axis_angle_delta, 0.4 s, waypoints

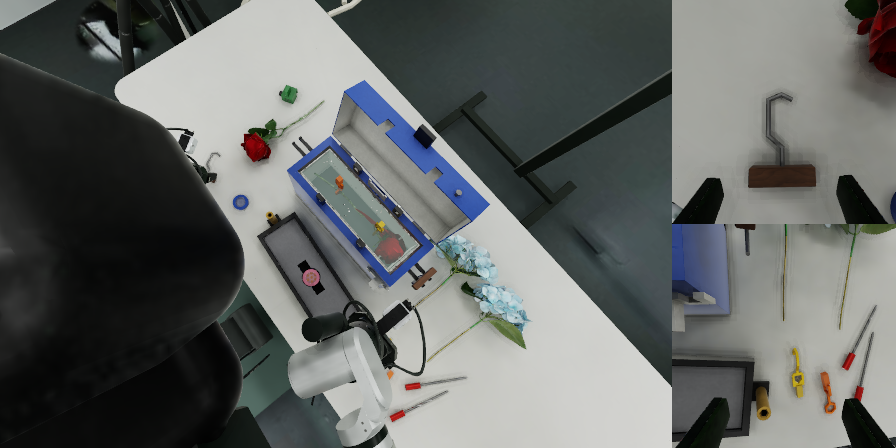R 221 -250 183, 33 -20 -92, 6 -97 23, 82. L 73 382 53, 39 27 -88, 57 -82 0, 82. Camera 202 -124 894, 12 18 -98, 82 -58 0

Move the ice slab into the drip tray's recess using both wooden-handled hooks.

right position: 6.0 -5.0 -2.6; rotation: -0.04 0.31 -0.95 22.3; gripper: 8.3
left position: 0.0 0.0 0.0; rotation: -0.27 -0.28 0.92 0.1; gripper: 8.2
